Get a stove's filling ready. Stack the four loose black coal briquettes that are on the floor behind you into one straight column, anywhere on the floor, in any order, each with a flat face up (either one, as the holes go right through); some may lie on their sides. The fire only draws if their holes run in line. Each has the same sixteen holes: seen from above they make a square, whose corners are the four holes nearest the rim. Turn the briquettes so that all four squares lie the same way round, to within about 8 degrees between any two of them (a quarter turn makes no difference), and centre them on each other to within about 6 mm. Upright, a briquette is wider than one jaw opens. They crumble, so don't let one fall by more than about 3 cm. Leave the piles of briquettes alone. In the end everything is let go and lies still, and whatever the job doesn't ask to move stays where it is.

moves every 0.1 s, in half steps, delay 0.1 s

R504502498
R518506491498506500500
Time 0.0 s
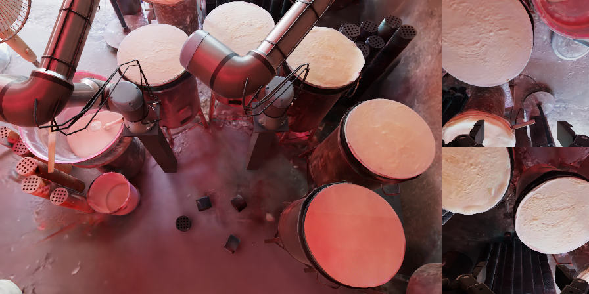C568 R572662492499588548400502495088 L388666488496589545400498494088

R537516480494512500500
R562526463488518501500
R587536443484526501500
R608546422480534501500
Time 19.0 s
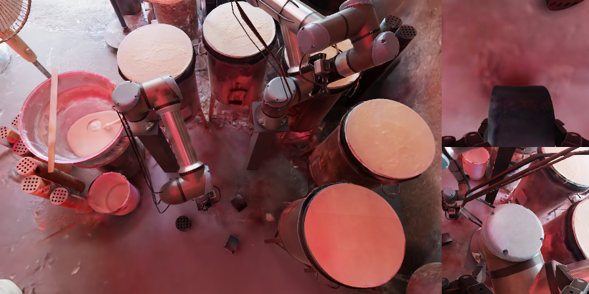C568 R578700397459587527492467594088 L471935324499600500531500405075

L502480494
L502488494
L502492494
L502496494
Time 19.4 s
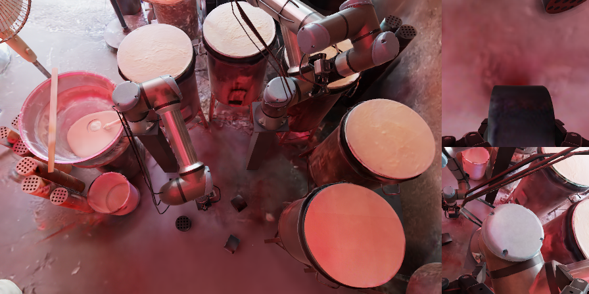C568 R578700397459587527492467594088 L471933323499600500531500405075

L502498496
hold
hold
hold
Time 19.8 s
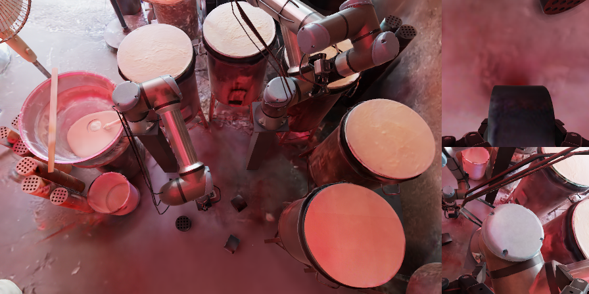C568 R578700397459587527492467594088 L471933323500600500531500405075

hold
L506502494498488504490
L525500479497462518490
L556492459494424534490
L599472439493390552490
L638448428489366565490
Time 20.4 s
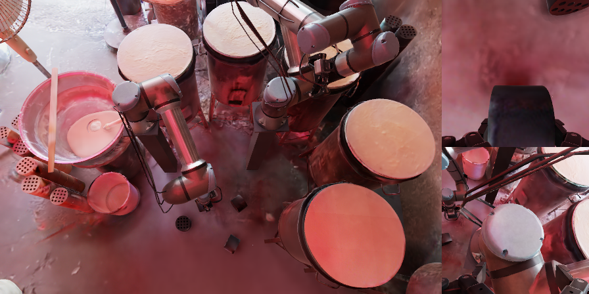C568 R578700397459587527492467594088 L475933319491600497549502413075

L659430433490364567490
L648428450491386557490
L610442468494420540490
L571462484497452524490
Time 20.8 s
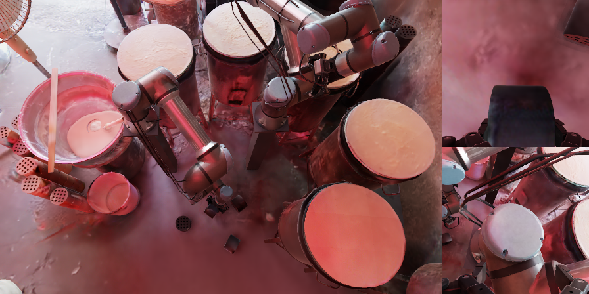C568 R578700397459587527492467594088 L492925312471594483584517448075

L538478492499474512490
L518488497498488506490
L508494498500494502490
L504496500
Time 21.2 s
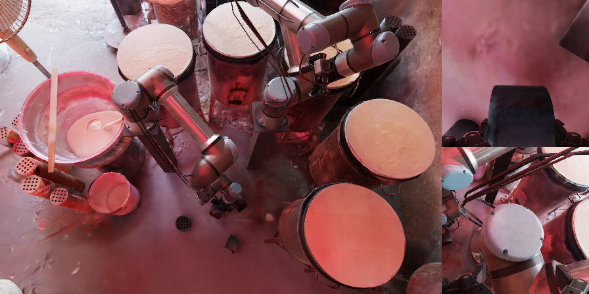C568 R578700397459587527492467594088 L496923311468592479588521457075

hold
hold
hold
hold
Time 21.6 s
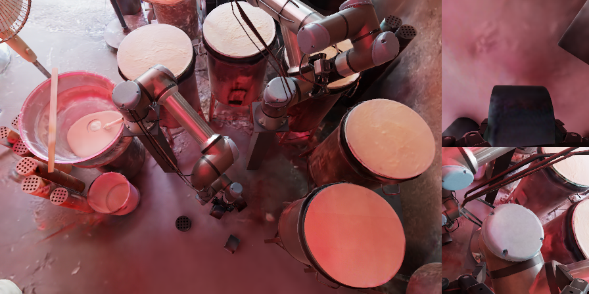C568 R578700397459587527492467594088 L497922311468592479588521458075

L488508503500496506490
L458524510505484522490
L417544519512468545490
L371562531522448569490
L338568539533432590490
L324562540542422602490
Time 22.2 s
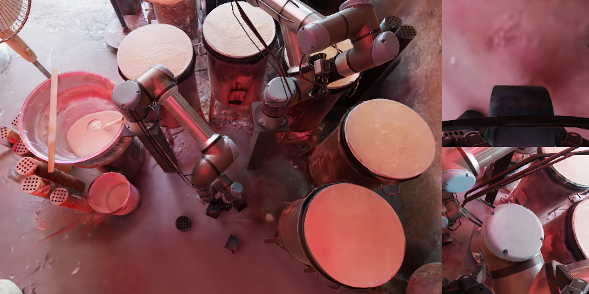C568 R578700397459587527492467594088 L486928313453585478587541473075

L328550537546418604490
L349534530547426596490
L385522522538442576490
L423512514527460551490
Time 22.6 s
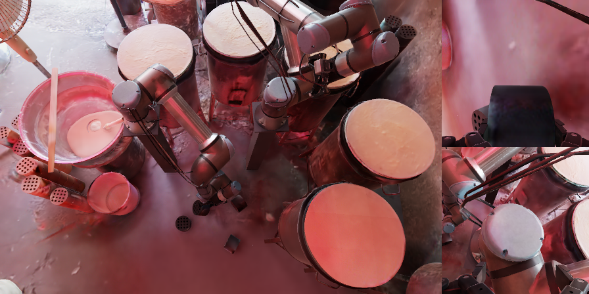C568 R578700397459587527492467594088 L467933317429565472565575509075

L454508508516476531490
L474504505509488516490
L486504505504494508490
L492504504
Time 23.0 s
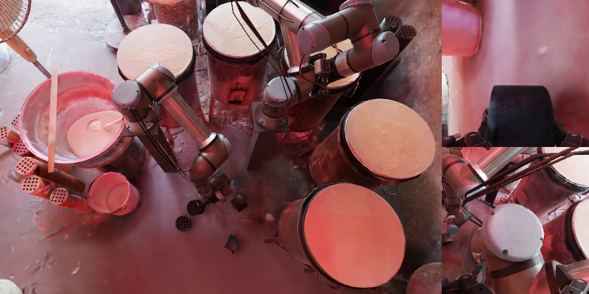C568 R578700397459587527492467594088 L462934317424558469554581520075

L494502504
L494502502
L496502502
hold
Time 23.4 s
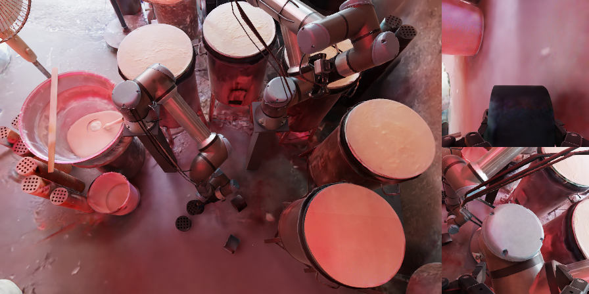C568 R578700397459587527492467594088 L461934318424557469553582521075

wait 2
L502502498
L502506498
L502508498
L500510500
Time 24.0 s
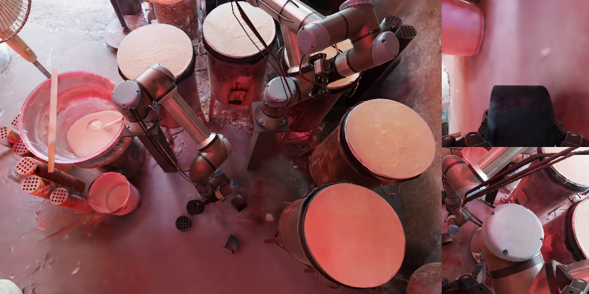C568 R578700397459587527492467594088 L461935318424557469553582521075

L500512500
L500510502
L500510502
L500508502
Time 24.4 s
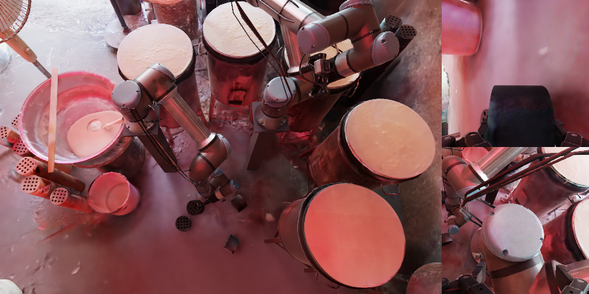C568 R578700397459587527492467594088 L461936318424557469553582521075

L498508502
L498508500
L500508500
L500508500
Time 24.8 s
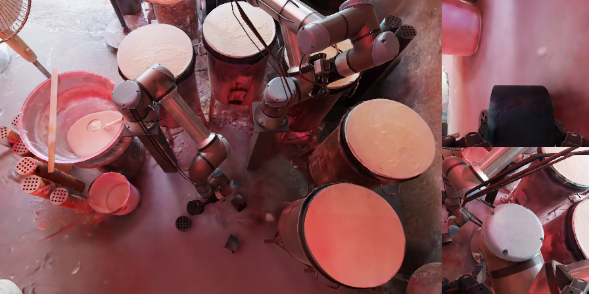C568 R578700397459587527492467594088 L461937318424558469554582521075

L500508500
L500508500
L498508500
L498508502
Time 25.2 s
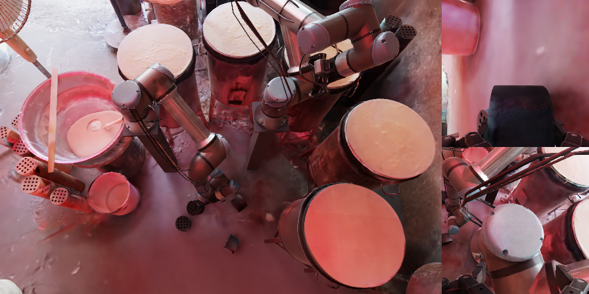C568 R578700397459587527492467594088 L461938318424558469554582521075

L498506502
L498504502
L500502500
hold
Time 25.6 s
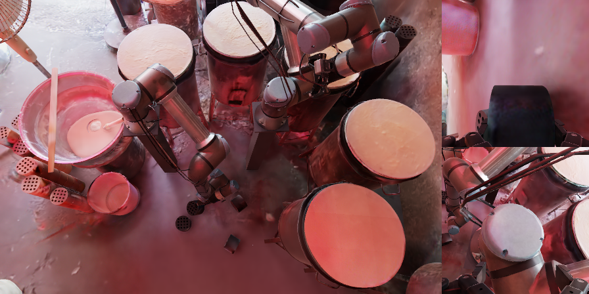C568 R578700397459587527492467594088 L461939318424558469554582521075

hold
L500502500500500500514
L500502500500500500513
L504510502500500500513
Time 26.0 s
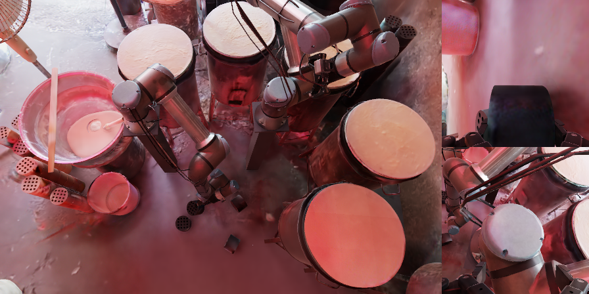C568 R578700397459587527492467594088 L461939318424557469553582521075

L508518504500500500513
L514524507500500500513
L519530509
L523532511
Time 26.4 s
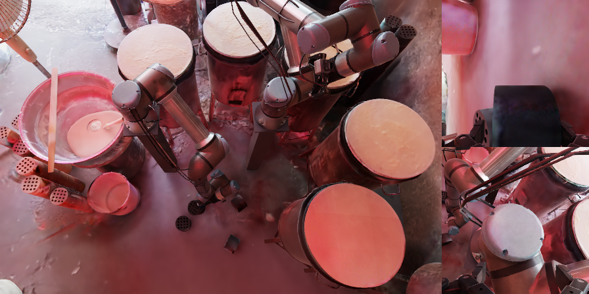C568 R578700397459587527492467594088 L462941318424557469553582521088

L523534511
L527528513
L531522514
L535514516
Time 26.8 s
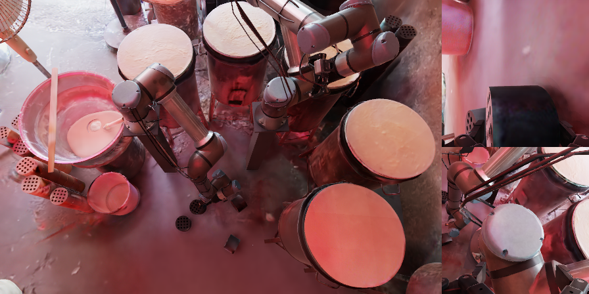C568 R578700397459587527492467594088 L464944319424557469553582521088

L537508516
L535496514
L533486514
L527476513
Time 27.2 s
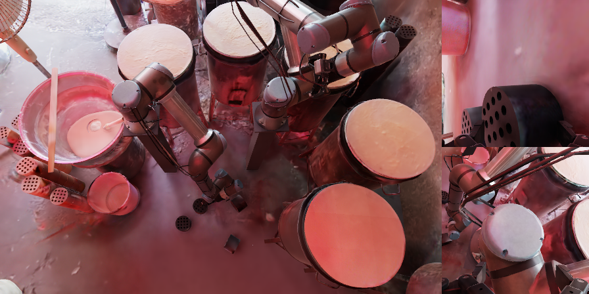C568 R578700397459587527492467594088 L468945321424557469553582521088

L524466507
L520460505
L518458503
L516458503
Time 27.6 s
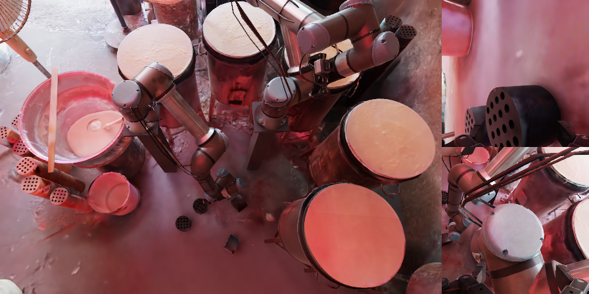C568 R578700397459587527492467594088 L471941322424557469553582521088

L516458503
L514456503
L514456503
L514456503
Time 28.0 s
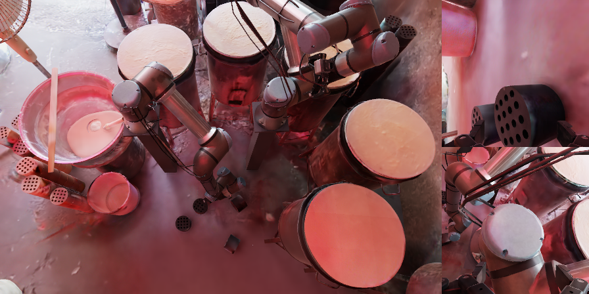C568 R578700397459587527492467594088 L472937323424557469553582521088

L514456503
L512466501
L510476499
L508486500
